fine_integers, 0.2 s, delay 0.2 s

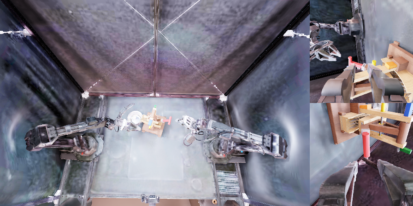R 129 -157 242, 29 65 -70, 19 68 71, 29. L 85 96 210, -5 -93 -35, 9 35 -93, 20. Camera -165 3 1142, 42 -1 -91, 1 -100 1
12881,-15710,24241,4227,26984,11013,2911,8503,9600,21037,1698,25678,-17838,2042

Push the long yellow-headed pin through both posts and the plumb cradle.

12865,-15627,24876,4184,26970,11075,2966,7451,10405,21203,1734,25909,-17651,2160
